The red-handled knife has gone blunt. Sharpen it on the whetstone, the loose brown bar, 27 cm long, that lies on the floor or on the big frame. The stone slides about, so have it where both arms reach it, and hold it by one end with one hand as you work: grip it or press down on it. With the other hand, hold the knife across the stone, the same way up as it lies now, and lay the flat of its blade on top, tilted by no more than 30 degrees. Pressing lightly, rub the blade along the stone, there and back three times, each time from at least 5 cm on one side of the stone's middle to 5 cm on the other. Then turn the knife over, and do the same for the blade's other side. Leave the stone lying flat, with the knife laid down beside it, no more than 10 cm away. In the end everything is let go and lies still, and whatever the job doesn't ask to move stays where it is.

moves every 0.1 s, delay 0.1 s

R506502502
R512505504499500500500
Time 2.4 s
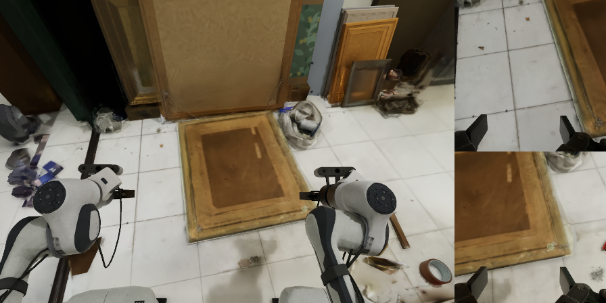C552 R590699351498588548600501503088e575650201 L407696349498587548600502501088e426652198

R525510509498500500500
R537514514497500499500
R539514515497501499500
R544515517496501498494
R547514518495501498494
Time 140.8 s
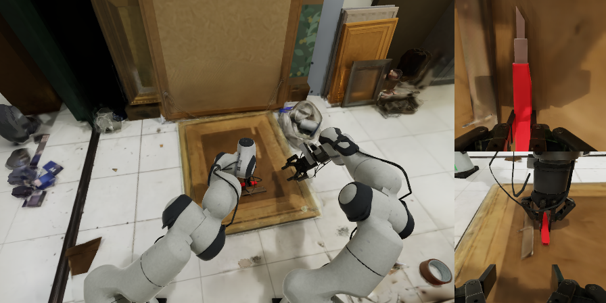C552 R582760411420557481477501597071e618665321 L536787412508600498480503598019e481679312

L495499509503500501490
L495498509503499501490
L495498509503499501490
L494498509503499501490
L495499508503500501490
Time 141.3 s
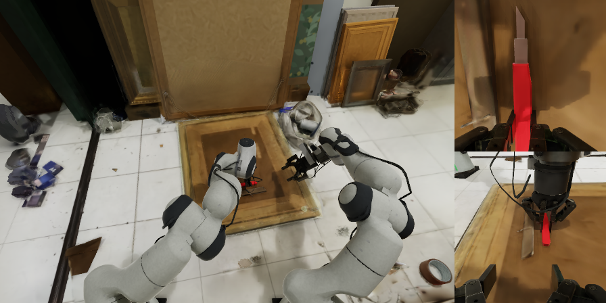C552 R582760411420557481477501597071e618665321 L535787413508600499480503598019e481680312

L497500505
hold
hold
hold
hold
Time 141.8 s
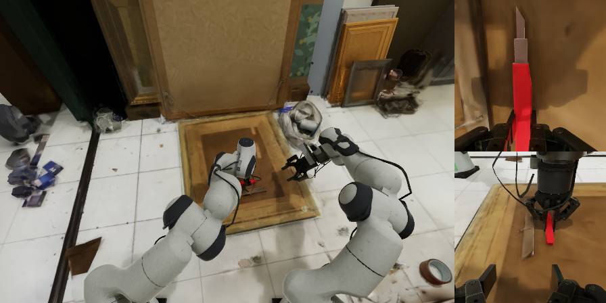C552 R582760411420557481477501597071e618665321 L535787415507600501480500598019e481680312

hold
L498500499
L498500499
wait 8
L501498499500500499514
L501498499500500499507
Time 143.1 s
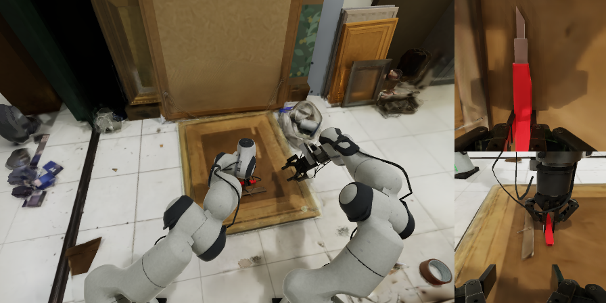C552 R582759411420557481477501597071e618665321 L534787414507600501480500598019e481680312

L500498499500500500507
L500498498
L500498498
L500498498
L500498498
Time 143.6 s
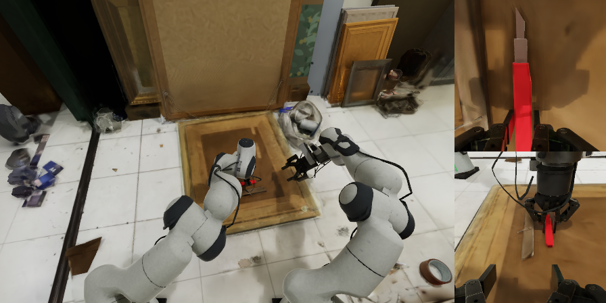C552 R582759411420557481477501597071e618665321 L535787415507600502480500598026e481680312

L499498499
L499498499
L498499499
L498499499
hold
L499500499500500500511
L500500499500500500511
L500500500500500500511
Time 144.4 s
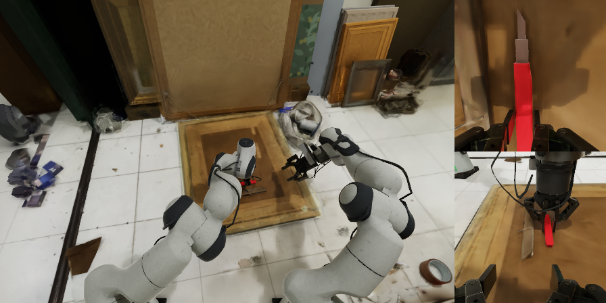C552 R582759411420557481477500597071e618665321 L534786414507600501480500598032e481679312

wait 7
L500498501
L500495501
L499486500
L498479500
L493466497500500501508
L488457493499500501508
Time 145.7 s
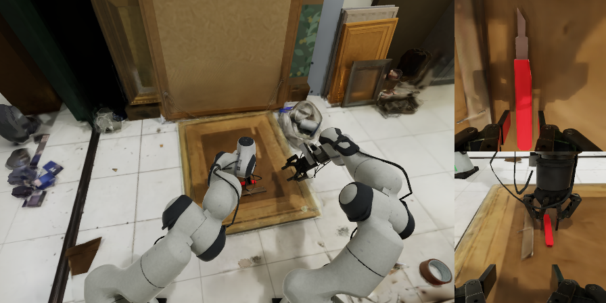C552 R582759411420557481477500597071e618665321 L535783415509600502479499598038e481677311

L480447487498501502519
L475440483498501502512
L473441481498501502521
L473444479498501502511
L478458481498500501513
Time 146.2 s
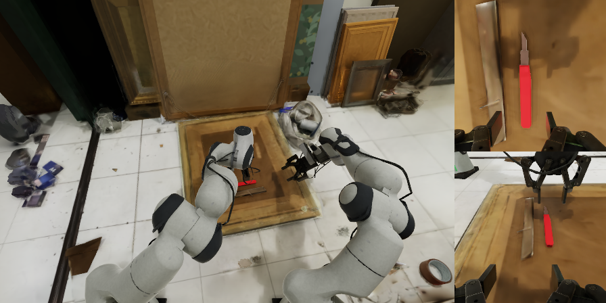C552 R582759411420557481477500597071e618665321 L530764414509600503480499598062e478666307

L483471484
L489486488
L493495492
L496500496500501503500
L497500498500501503500
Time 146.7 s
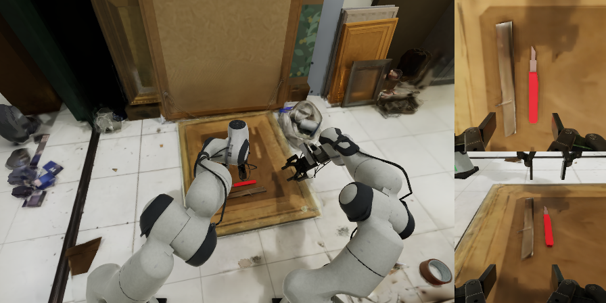C552 R582759411420557481477500597071e618665321 L525754410510599501479501598071e474656302

L497499500501501503500
L497498501501501503500
L498498501
hold
hold
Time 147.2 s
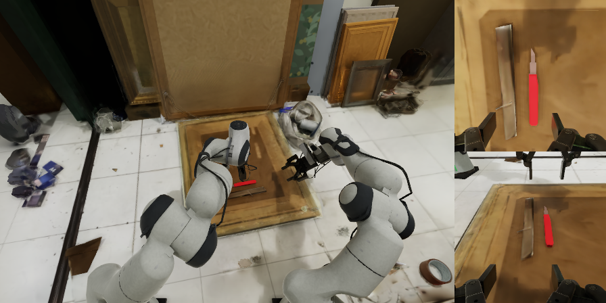C552 R582759411420557481477500597071e618665321 L525754409508600502480500598071e474656302

hold
hold
hold
hold
hold
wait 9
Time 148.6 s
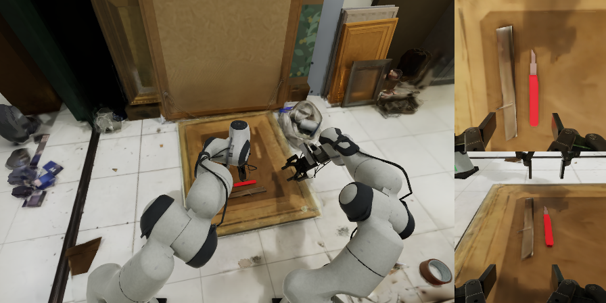C552 R582759411420557481477500597071e618665321 L525754409507600501480500598071e474656302

hold
hold
hold
hold
hold
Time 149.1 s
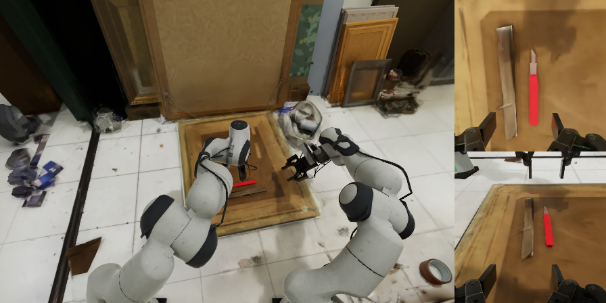C552 R582759411420557481477500597071e618665321 L525753409507600501480500598071e474656302

done
